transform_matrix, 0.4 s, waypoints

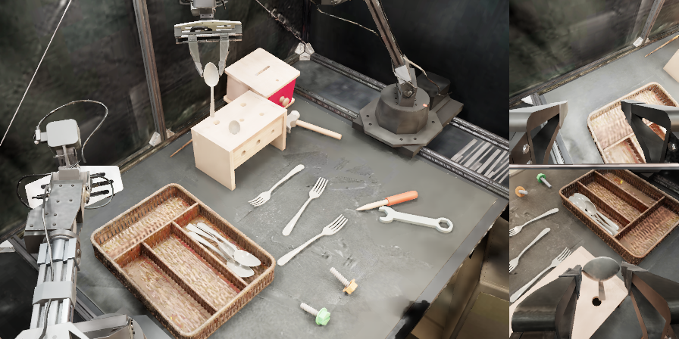R 278 -55 265, -64 58 -50, 68 74 0, 34. L 229 330 220, 66 -38 -65, -50 -87 0, 60. Camera -464 611 917, 49 -53 -69, -74 -67 0
right matrix: -0.365 0.676 -0.640 0.278 0.340 0.737 0.585 -0.055 0.867 -0.004 -0.499 0.265; gripper: 0.034
left matrix: 0.568 -0.497 0.655 0.229 -0.323 -0.868 -0.378 0.330 0.757 0.004 -0.654 0.220; gripper: 0.060

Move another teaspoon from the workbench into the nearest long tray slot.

right matrix: -0.408 0.675 -0.614 0.266 0.347 0.737 0.579 -0.043 0.844 0.023 -0.536 0.276; gripper: 0.000
left matrix: 0.569 -0.496 0.655 0.229 -0.322 -0.868 -0.378 0.330 0.757 0.004 -0.654 0.220
